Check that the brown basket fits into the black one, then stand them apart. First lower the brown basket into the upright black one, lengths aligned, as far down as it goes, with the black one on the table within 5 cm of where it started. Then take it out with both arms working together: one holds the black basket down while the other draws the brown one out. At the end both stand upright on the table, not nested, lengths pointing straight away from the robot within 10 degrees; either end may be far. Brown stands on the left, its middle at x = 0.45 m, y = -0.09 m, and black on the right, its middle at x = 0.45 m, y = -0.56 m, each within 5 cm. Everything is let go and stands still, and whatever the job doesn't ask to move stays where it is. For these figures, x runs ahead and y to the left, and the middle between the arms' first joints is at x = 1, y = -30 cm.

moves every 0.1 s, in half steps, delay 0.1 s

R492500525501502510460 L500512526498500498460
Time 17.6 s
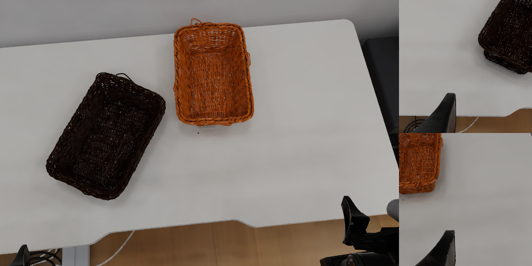C568 R573653279494560580600507502100 L421657259489568573599502513100

R483502553502506520460 L500524550496500496460
R477502576503510530460 L500532572495498493460
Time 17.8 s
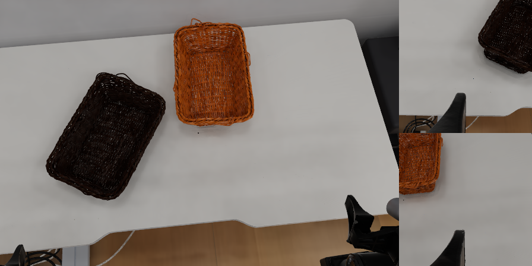C568 R572654281493560580600509502077 L420658260490569572599502513076

R474498586505512535464 L501530582497498492472
R480500589507514537477 L502530587497496490484
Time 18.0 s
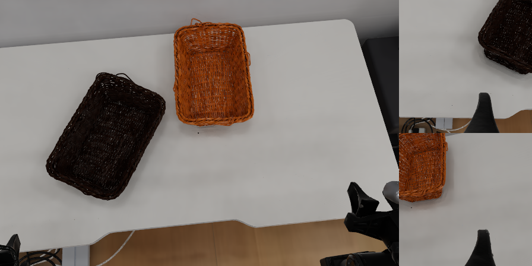C568 R570655287490560580598517499047 L420661266490571570599501513048

R484500589507518535491 L502528587497496488495
R492506590507522535500 L504530587497496488500
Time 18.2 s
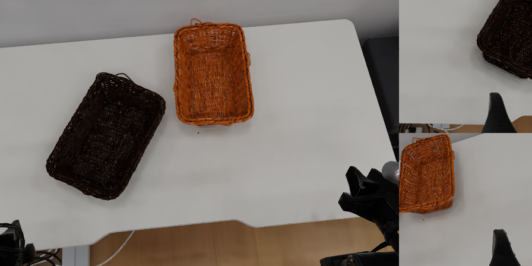C568 R568655293487558580596527495032 L420664272491573568599499514039

R498508590505524533500 L502530587497496488500
R498512588505524535500 L502532587497496488500
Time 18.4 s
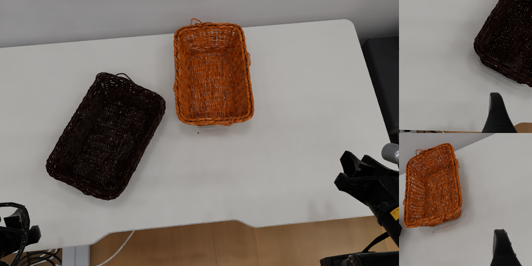C568 R567657300486557581593536491032 L420667278493575566599497514038

R498516588505524533500 L504532587497496490500
R490520583503520530500 L508534585497498490500
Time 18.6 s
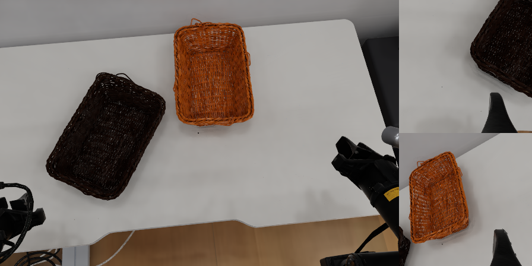C568 R567658307486556582588544485032 L421670285495577564599494516038

R483524581503516528500 L513534583497498490500
R469528574502510526500 L517532584497500492500
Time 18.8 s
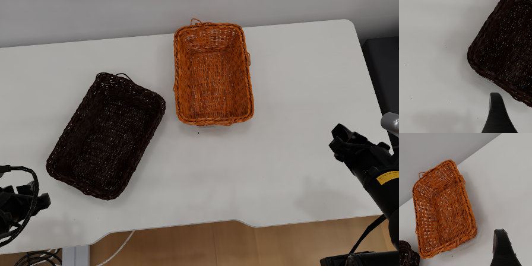C568 R566661313486555582583552480032 L421674291496579562598492516038

R462530569502508524500 L522526586497502490500
R454534562500506520500 L526524589497502492500
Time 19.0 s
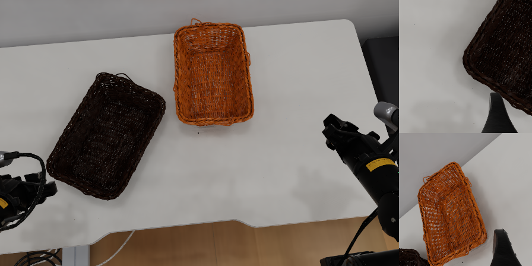C568 R563664319484555582579557477032 L422678296498581559598490517038

R453536558500506518500 L530524587499502492500
R451538554499506514500 L534524585499502492500
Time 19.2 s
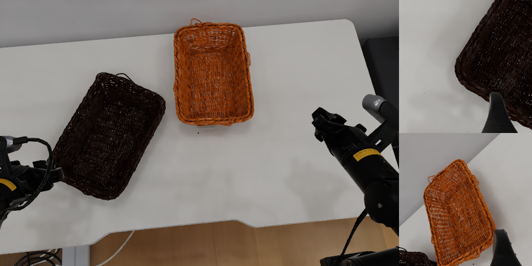C568 R559667323482555582575561476032 L424681302500583556598489516038

R449536554501504512500 L534524585499502492500
R447534549501504510500 L536524586499504494500
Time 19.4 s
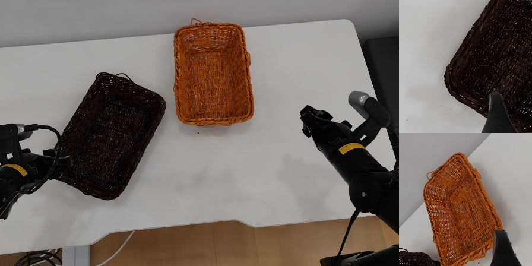C568 R555673326481557580573563473032 L427684308502584554598487516038

R448528547503504510500 L541524584499504494500
R463514535505502507500 L545524582499502492500
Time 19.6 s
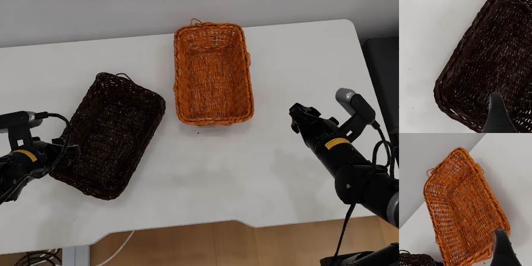C568 R551676330480557579571565471032 L430687314504585552598487514038

R482500522506502505500 L545524580499500492500
R493492513506500503500 L547522579499500492500
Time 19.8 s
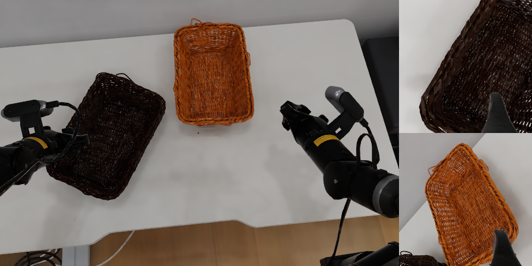C568 R548678332480557579569566471032 L433689320506586551598485513038

R495490512 L549522579497502492500
R497492512 L553522577497502492500
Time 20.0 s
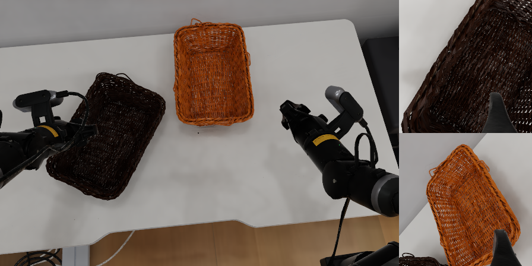C568 R548678332479557580569566470032 L436692326508587549598483514038

R497492510 L556524571497502492500
R497492508 L559526563495504493500
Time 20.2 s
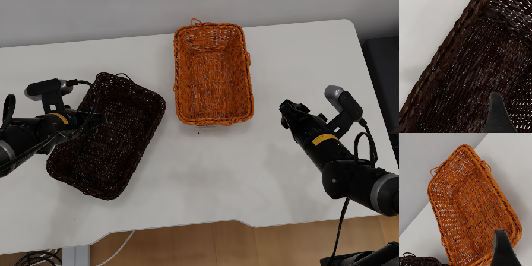C568 R548678332479556580569567471032 L440694333510587549597482513038

R499494506 L561528562495504493500
R500498504 L563528560493502493500
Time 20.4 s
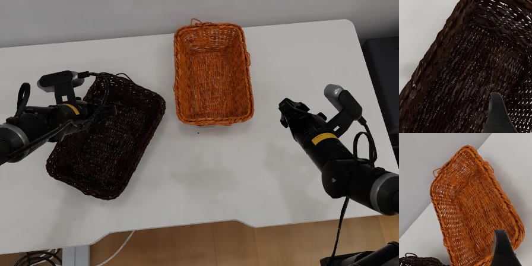C568 R548677333479555581569567472032 L445696338512587548598481511038

L565526558493502491500
L565526554493502491500
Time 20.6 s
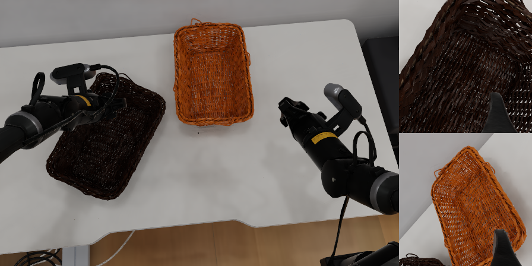C568 R547677333479555581569567472032 L449699343513588546597480511038

L567526554493504493500
L570526550493504493500
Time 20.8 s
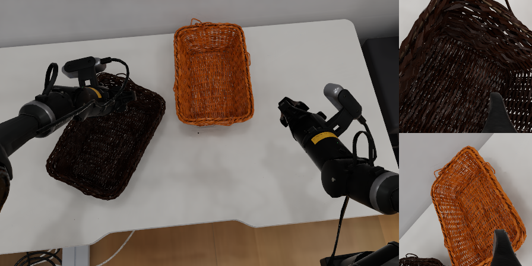C568 R547677333479555581569567472032 L454701348515588544597478510038

L572526549491504493500
L574526545491504493500
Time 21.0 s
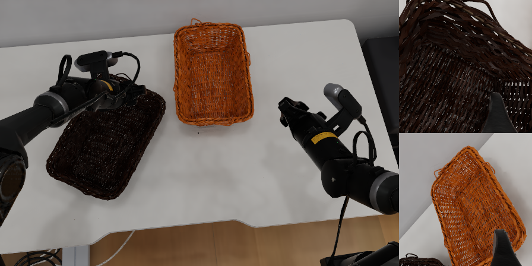C568 R547677333479555581569567472032 L460703352517589542597477509038

L576524543491504493500
L573522537491504493500
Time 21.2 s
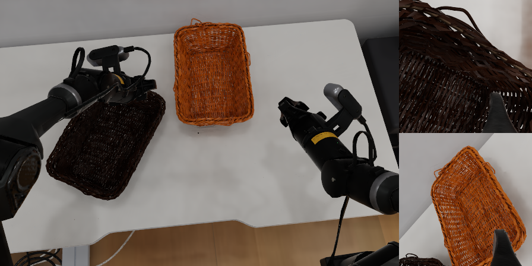C568 R547677333479555581569567472032 L465706356519590540597476508038

L566520530493502493500
L554516523493502493500
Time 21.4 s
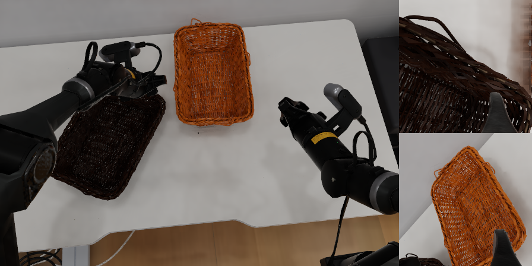C568 R547677333479555581569567472032 L470708360520590538597475507038

L537510513494500495500
L533506511496500496500
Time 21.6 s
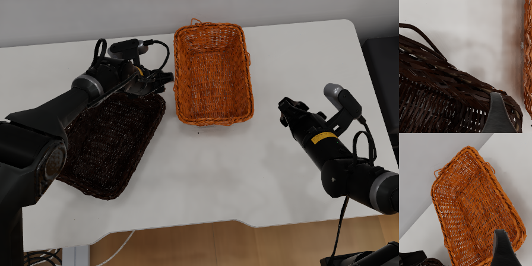C568 R547677333479555581569567472032 L474709361522591536596474507038

L531506511496500496500
L531504511
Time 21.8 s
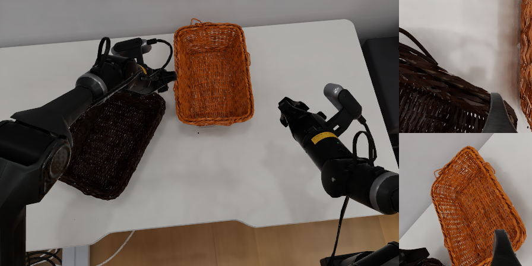C568 R547677333479555581569567472032 L476710362522591535596474507038

L529504509496502498500
L526504506
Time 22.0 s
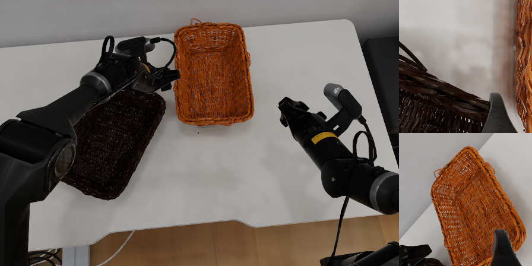C568 R548677333479555581569567472032 L478711363523591535596473506038

L526504506
L524504506496500496500
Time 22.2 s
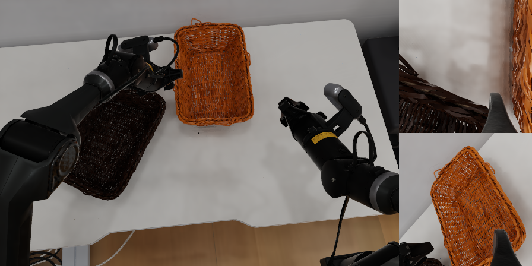C568 R548677333479555581569567472032 L479711364523591534596473506038

L524504506
L518500504
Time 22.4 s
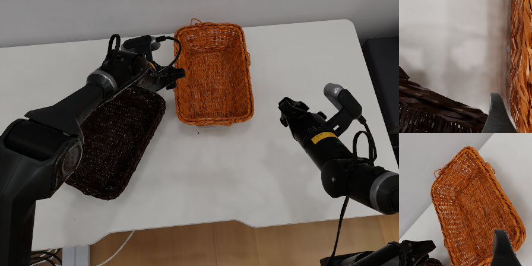C568 R548677333479555581569567472032 L480712365524591533596473506038

L514498499
L512498499
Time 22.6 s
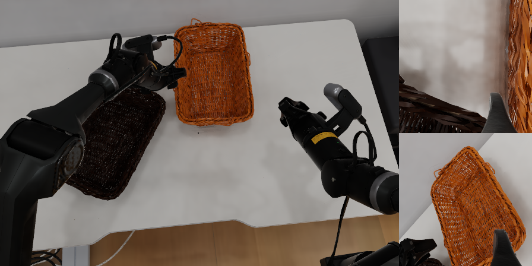C568 R548677333479555581569567472032 L481712365524591533596473506038

L510498499
L510498499
L510498499
L508498499
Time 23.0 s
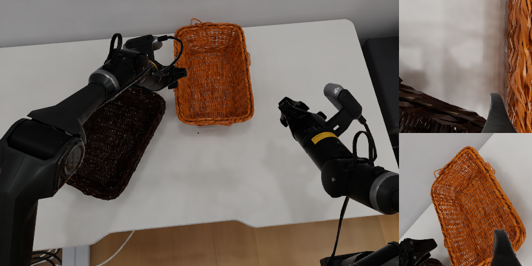C568 R548677333479555581569567472032 L482712365524591533596472506038

L506498501
hold
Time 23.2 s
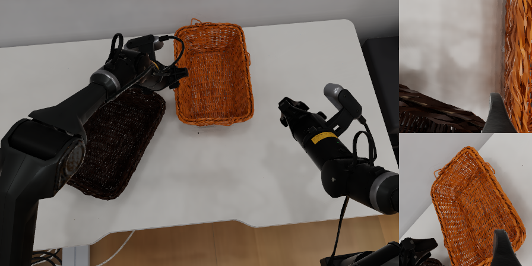C568 R548677333479555581569567472032 L482712365525591533596472506038

hold
hold
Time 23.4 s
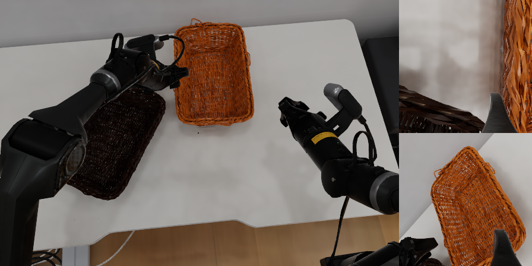C568 R548677333479555581569567472032 L483711365525591533596472507038

hold
L511518507500502500500
L523538514
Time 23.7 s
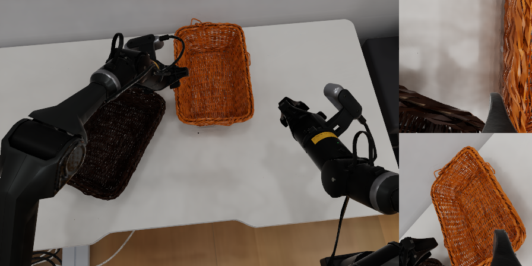C568 R548677333479555581569567472032 L483712365525591533596472507038

L528554519
L526564520
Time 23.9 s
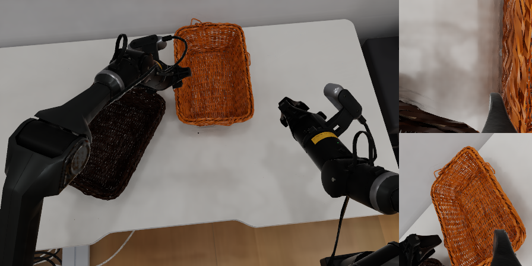C568 R548677333479555581569567472032 L485715367525591533596471506038

L520558520
L514550521
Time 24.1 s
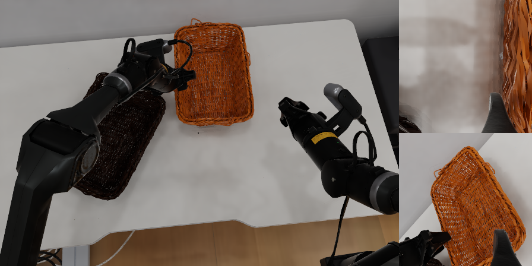C568 R548677333479555581569567472032 L487721368525591532596471506038

L507530515502502502461
L501512508502502502461
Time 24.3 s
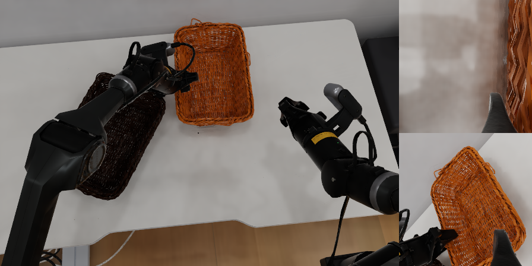C568 R548677333479555581569567472032 L489725369526591532595471506031

L496504502500502502476
L496500502502502502487
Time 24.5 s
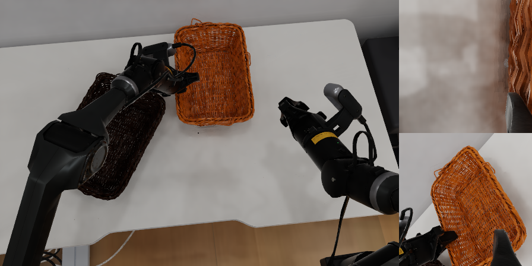C568 R548677333479555581569567472032 L489726370526591532595471506013

L496500502502502502487
L496500502502502502487
L496474502
L496448500
L498414500
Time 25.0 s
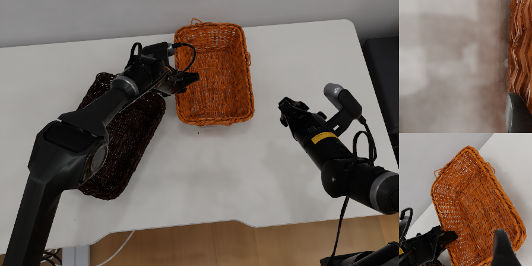C568 R548677333479555581569567472032 L489725370525591532596471506013

L500386504
L505364512506498497490
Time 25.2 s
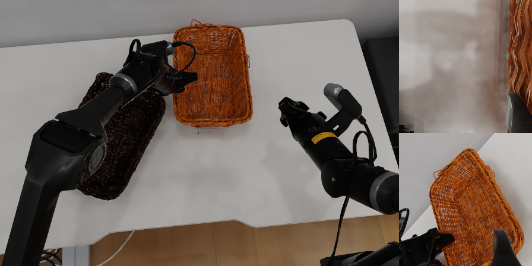C568 R548677333479555581569567472032 L487722368523593529596474505013

L509354517509498495490
L509358517509498495490
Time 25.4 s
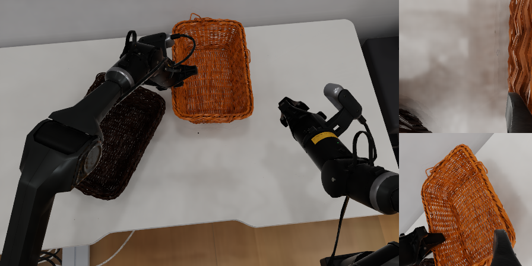C568 R548677333479555581569567472032 L487713368523593528597474506013

L509368513508498497490
L507404509506498497490
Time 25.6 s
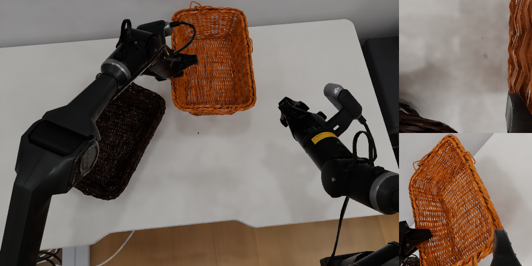C568 R548677333479555581569567472032 L488704369523593529596474505013

L505438509506498497490
L505460509507498495490
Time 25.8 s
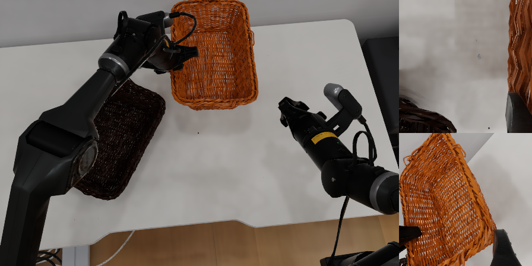C568 R548677333479555581569567472032 L488699369523593529597474506013

L505468509507498495490
L507468511509498495490
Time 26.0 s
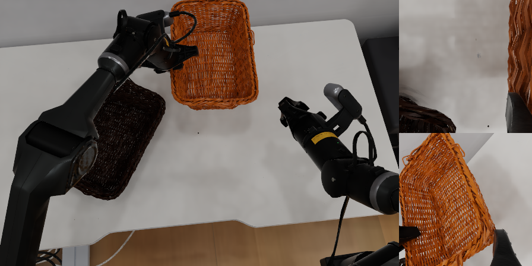C568 R548677333479555581569567472032 L488698369523593529597475506013

L507468511509498495490
L505472509507498495490
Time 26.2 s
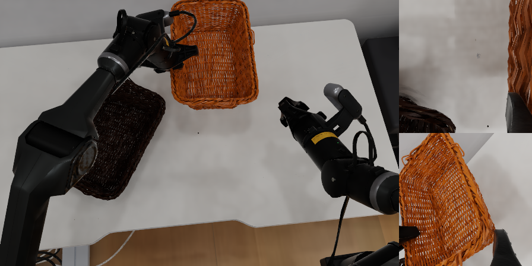C568 R548677333479555581569567472032 L488698369523593529596474506013

L505480509506500497490
L505488507
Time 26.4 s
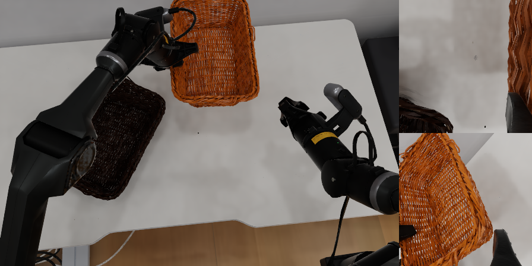C568 R548677333479555581569567472032 L488695370524592531596474506013

L504496504
L504498502
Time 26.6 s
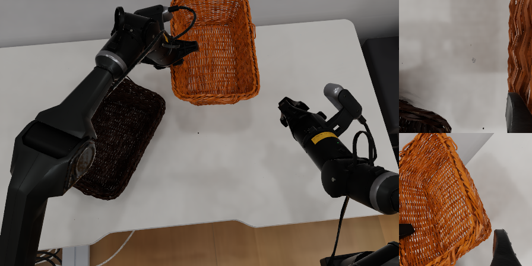C568 R548677333479555581569567472032 L488695370524592532596473505013

hold
hold
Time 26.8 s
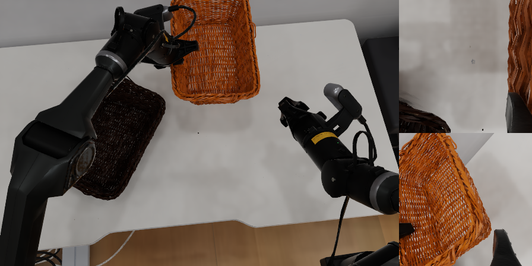C568 R548677333479555581569567472032 L488695371524592532596473505013

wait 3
R485516509500502502500 L477498488500504500490
R468532517 L454498476500508500490
